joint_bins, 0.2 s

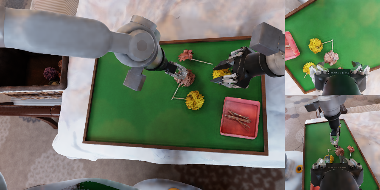R joints -105 -40 52 106 74 0 -41, 424 -131 272, 5 64 -76, 100 -7 0, 33. L joints 127 76 -75 -101 12 -18 41, 463 16 157, 20 -5 -98, 26 97 0, 94. Camera 177 -186 914, 23 34 -91, 23 -93 -28

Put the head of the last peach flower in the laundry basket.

128 128 128 128 128 128 128 84 130 130 119 125 135 129 133 238
